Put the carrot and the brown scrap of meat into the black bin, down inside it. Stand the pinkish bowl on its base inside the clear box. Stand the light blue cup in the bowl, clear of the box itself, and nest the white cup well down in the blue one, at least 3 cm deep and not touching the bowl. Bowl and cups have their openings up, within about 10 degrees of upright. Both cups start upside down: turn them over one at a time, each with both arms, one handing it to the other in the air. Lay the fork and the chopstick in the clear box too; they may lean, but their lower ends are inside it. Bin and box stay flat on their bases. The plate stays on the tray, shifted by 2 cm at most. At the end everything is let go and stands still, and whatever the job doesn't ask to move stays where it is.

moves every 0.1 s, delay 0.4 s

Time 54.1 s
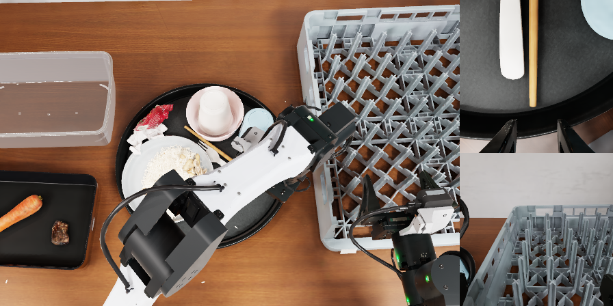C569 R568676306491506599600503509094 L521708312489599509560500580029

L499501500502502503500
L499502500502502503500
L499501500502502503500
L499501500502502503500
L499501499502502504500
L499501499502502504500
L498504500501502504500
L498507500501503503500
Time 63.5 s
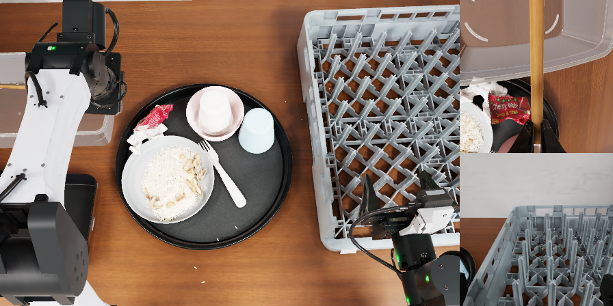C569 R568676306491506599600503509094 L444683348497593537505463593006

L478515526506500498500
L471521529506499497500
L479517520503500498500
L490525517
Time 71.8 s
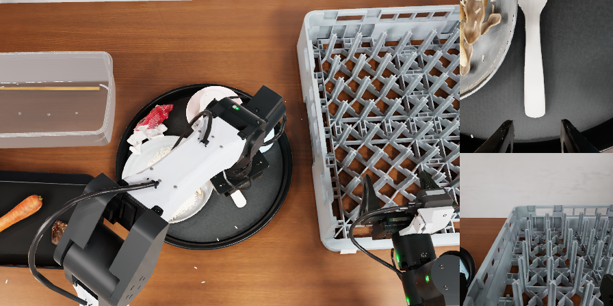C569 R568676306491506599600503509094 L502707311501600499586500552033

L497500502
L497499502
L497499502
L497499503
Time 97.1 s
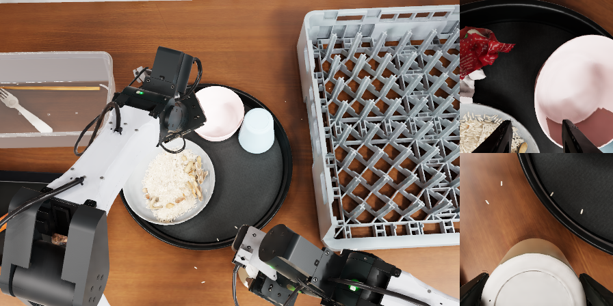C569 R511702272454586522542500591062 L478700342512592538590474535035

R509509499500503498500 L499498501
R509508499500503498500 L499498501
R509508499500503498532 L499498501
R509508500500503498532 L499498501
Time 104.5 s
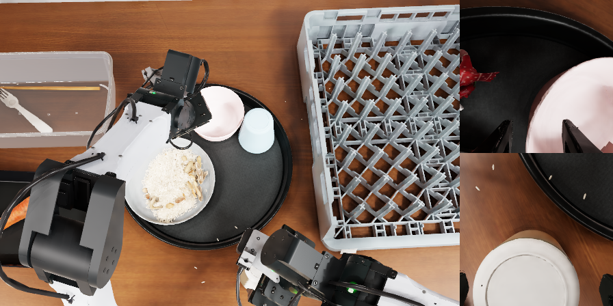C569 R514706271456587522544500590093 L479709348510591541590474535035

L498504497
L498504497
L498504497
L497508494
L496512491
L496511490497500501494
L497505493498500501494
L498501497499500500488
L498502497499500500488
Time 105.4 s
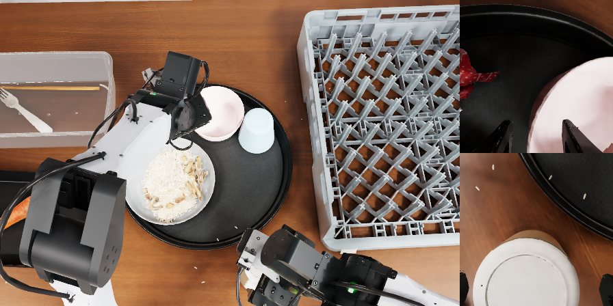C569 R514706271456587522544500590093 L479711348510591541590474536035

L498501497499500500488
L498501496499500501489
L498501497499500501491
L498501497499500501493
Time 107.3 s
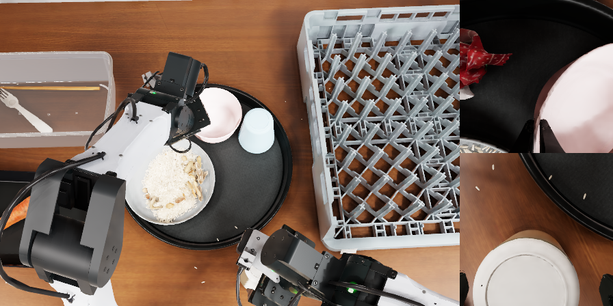C569 R514706271456587522544500590093 L478711345509593535591478535005

R505466498503500505500 L467435510507507497500
R505456505503502506500 L458442511508509497500
R501452514504503507500 L459448511509511498500
R501457518503503505500 L465458508507512498500
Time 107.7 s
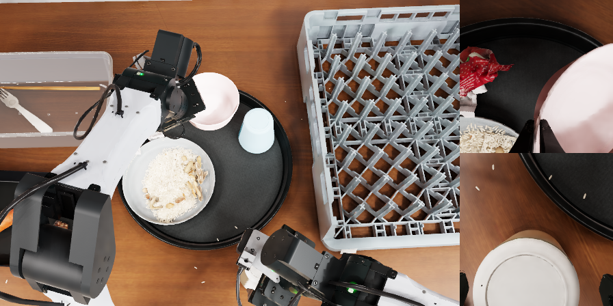C569 R514706271457588521544500590093 L476697346510593536591477535005

R498468527502504504500 L466465506506512499500
R493475536502505503500 L463470508507512499500
R491482540501506502500 L461477507506512499500
R491485540501505501500 L460483507505512499500
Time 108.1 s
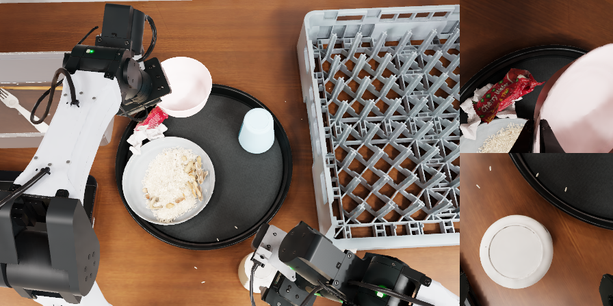C569 R519698272457587524548500588093 L464687348512593535592476532005

R490483541502506502500 L461488507504512499500
R490482542502506503500 L461490507505512500500
R491482543502507503500 L460490506505512500500
R492483544502507502500 L459489506505512500500
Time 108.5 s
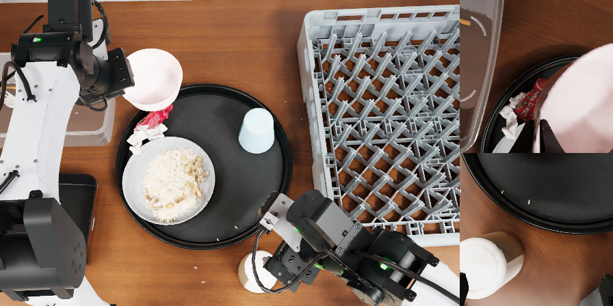C569 R522692283461587529559499581093 L449680349516592535594475522005

R492484544503508502500 L459488507505512500500
R491484544503508502500 L459489507506512500500
R492484544502508502500 L459489507506512499500
R492484545502509502500 L459489507506512499500
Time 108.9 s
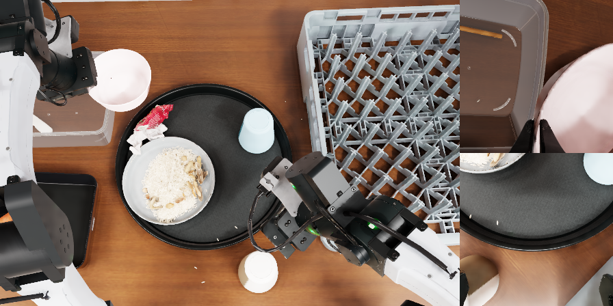C569 R522690296466588533569500573093 L435680350518592533596476515005

R493486547502510502495 L461498508506512499500
R494488548502512501495 L464507509506512500500
R495489547502512501500 L469512507505511499500
R493497542502509501500 L480520506504508499500
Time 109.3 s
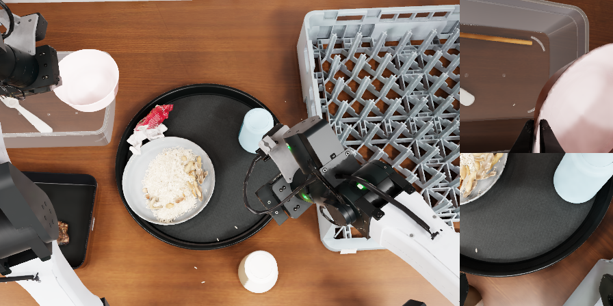C569 R522687309469588536575500566093 L420679351521592531597475507005

R492505537502507501500 L490526506504505499500
R490511535502505501500 L497532505503503498500
R490511530502503501500 L502537499500502496500
R490509524502502501500 L502534499499501496500
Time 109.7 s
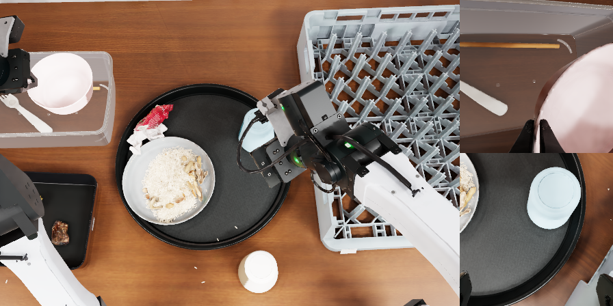C569 R521686321473588539582500558089 L409684353524592530597475498005

R491506519503501501500 L502530498499501496500
R491503517503500501500 L502523499499500496500
R493499514503500501500 L502518499500500497500
R494497512 L501515499501500497500
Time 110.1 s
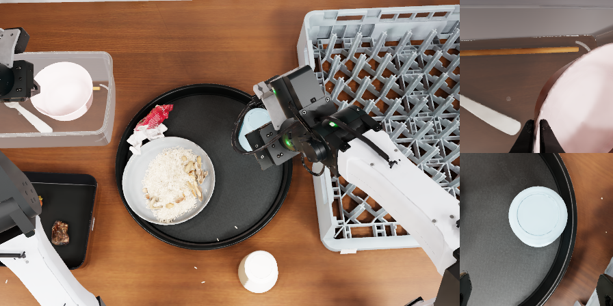C569 R520690330476589540585500552089 L406694355524592532597477494005

R494495512503500501500 L502513499500500497500
R494494512503500501500 L502510498500500497500
R494494512503500501500 L501509499501500497500
R494495511503500501500 L502510499500500497500
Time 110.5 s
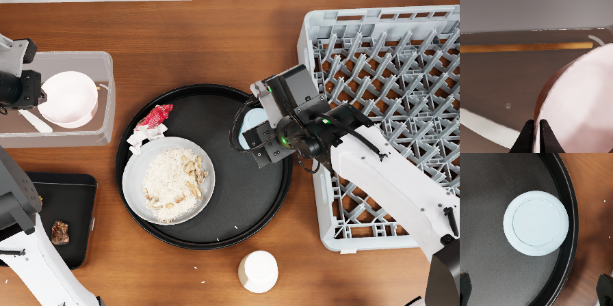C569 R519694332476589539585500552089 L406704355525592531597476494005

R494495511503500501500 L502510499500500497500
R494495511503500501500 L501511499500500497500
R494495511503500501500 L502509498501500497500
R494496511503500501500 L502506498
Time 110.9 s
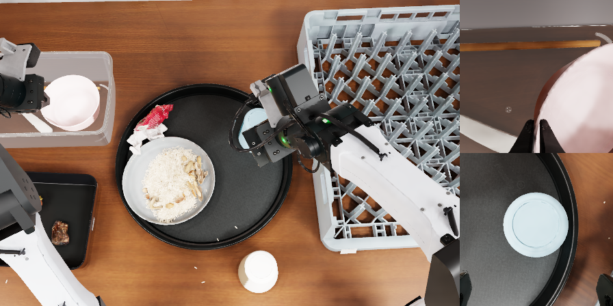C569 R519694332476589540585500552089 L406706355525592531597476494005

R494496511503500501500 L502503498500500497500
R495496508
R496496507
R496496507 L501499500501500497527
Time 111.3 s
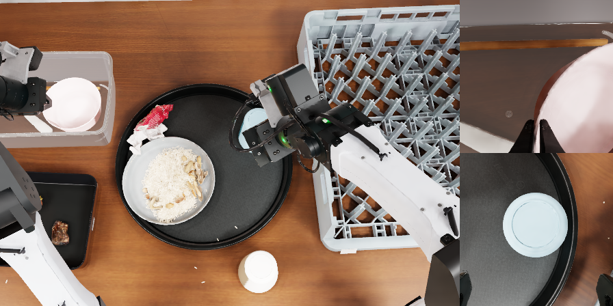C569 R519693332476588540586500552089 L406710355525592530597475494005

R496496507 L501499500501500497527
R496497507 L500499500501500498515
R496496507
R497497505
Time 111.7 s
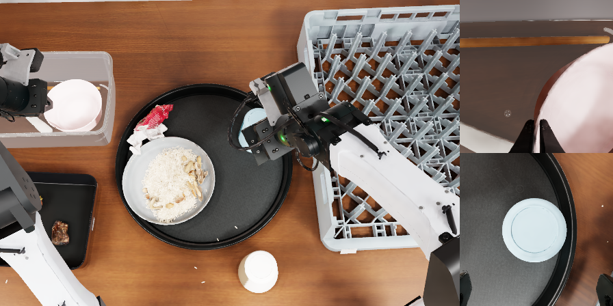C569 R519693333476588541586499552089 L406710355526592530597475494010

R497498504
R497499504
R497498504
R497498504
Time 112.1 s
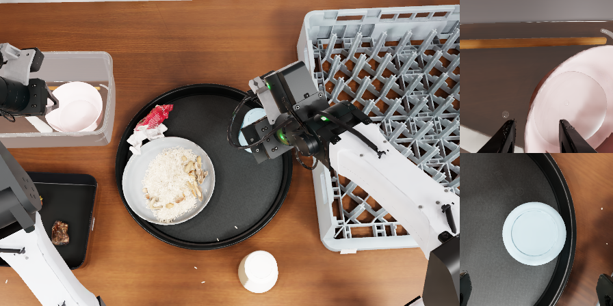C569 R518693334476588541586499552089 L407710355526592530596474493031

R497498504
R497499504
R497499504
R498499503
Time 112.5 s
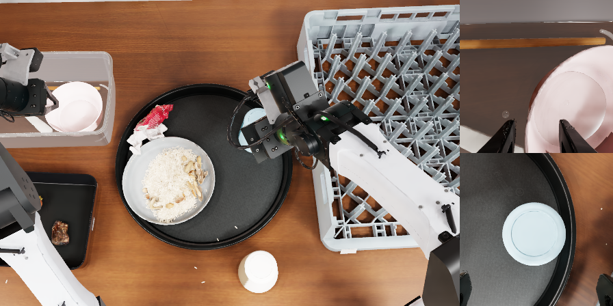C569 R518693334476588541586499552089 L407710355527591531596474493031

R498498502
R498498502
R498498502
R498498502
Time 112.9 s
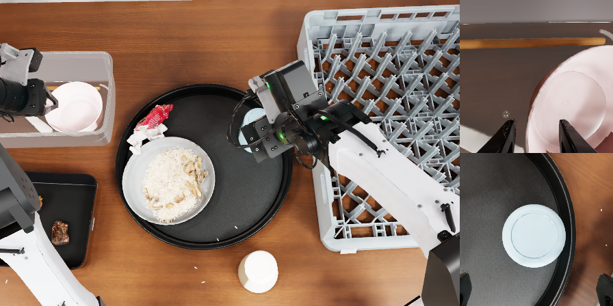C569 R518693334476588541586499552089 L407710355528591531596473493031

R498498502
R498498502
R498499502
R499500502
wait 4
R497506504
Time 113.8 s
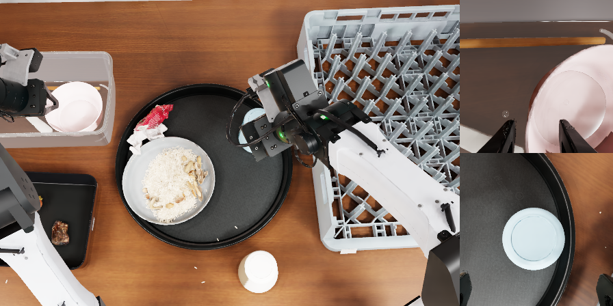C569 R518692335475587542586499552089 L407710355528591531596473493031

R495512507
R494518509
R495521509
R497514505
R497512504
R497510505
R497512505
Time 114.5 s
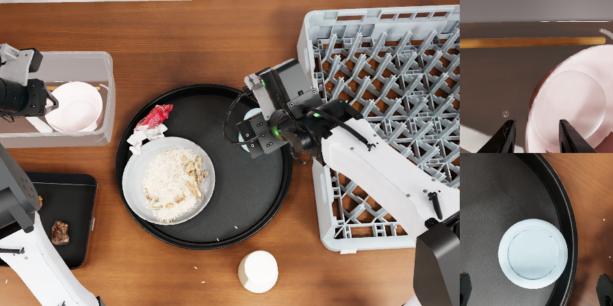C569 R516696338475587543586499552089 L407710355528591531596473493031

R498511503
R499508502
R498507503
R498507503
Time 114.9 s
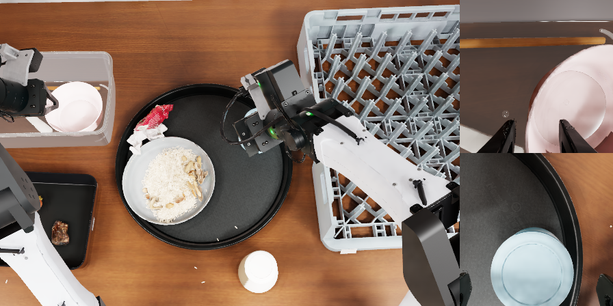C569 R515701340475587543586499552089 L407710355528591531596473493031

R498509503
R499508502
R499505501
R500502500
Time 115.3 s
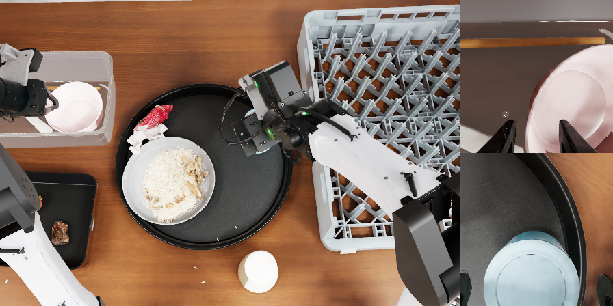C569 R514703341475587542586499552089 L407710355528591531596473493031

hold
hold
R500501500500500500495
R500501500500500500495
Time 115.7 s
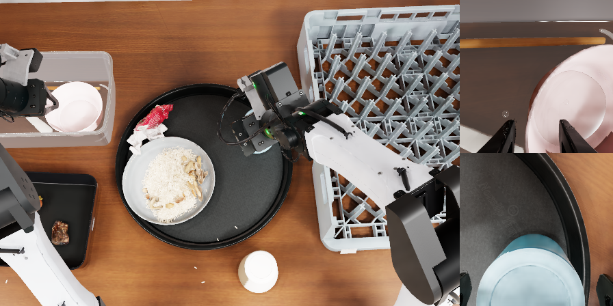C569 R514705342475587542586499552089 L407710355528591531596473493031

R500501499499500500492
R500501499499500500492
R500501499499500500492
R500502498499500500492
R501502498499500500492
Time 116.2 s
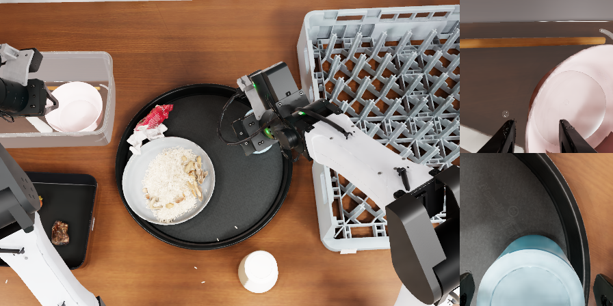C569 R514705342475587542586499552083 L407710355528591531596473493031

R501502498499500500492
R500502498499500500492
R501502498499500500492
R501502498499500500492
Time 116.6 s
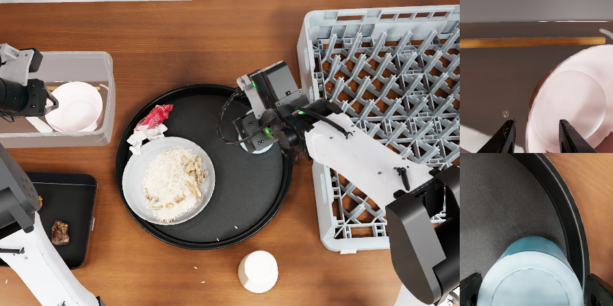C569 R513705342475587543586499552071 L407710355528591531596473493031

R501502498499500499492
R501502498499500499495
R502502498499500500495
R502502499499500500506
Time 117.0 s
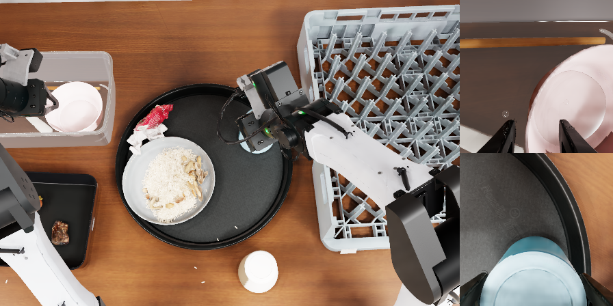C569 R513705342475587542586500552063 L407710355528591531596473493031

R501502498
R496489495500499500500
R491475492
R492474493
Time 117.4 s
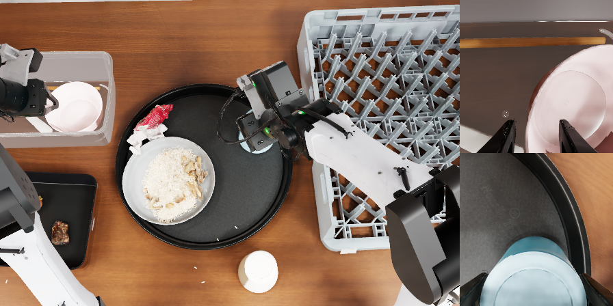C569 R513705342475587542586500552062 L407710355528591531596473493031

R490463494503499502500 L495479499503500501500
R491454492503500502500 L491458498505501502500
R496443493502501506500 L487439494507501503518
R499435496502502512500 L486424493509501504518
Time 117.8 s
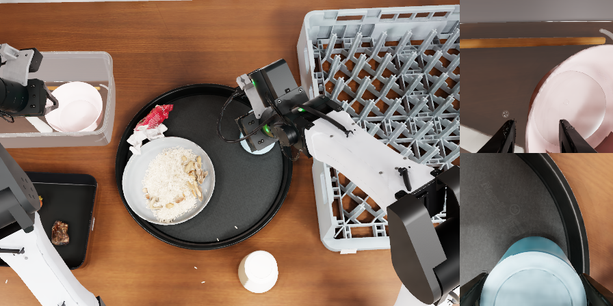C569 R513703342476588541586499552062 L407710355528591531596473493031

R501451495500503515500 L491422494511501505537
R502470492497503517500 L495424496512502505529
R502486489494503517500 L499432496511502504513
R500493487494502513500 L501450497509502503500
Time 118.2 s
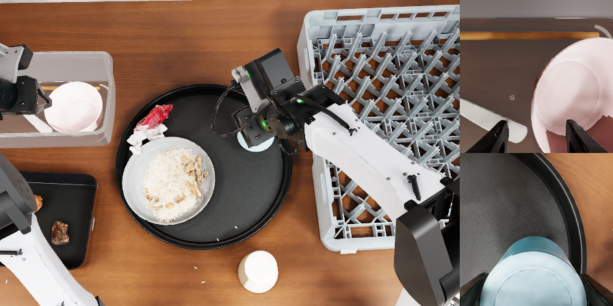C569 R512697340477589539585499552062 L404705353528591529596472494040

R501491486493502516500 L511459492507500497516
R501487488493504520500 L523461484504498491516
R504483489493505523500 L535464482504498485508
R503482488492505524500 L543469484506497482500
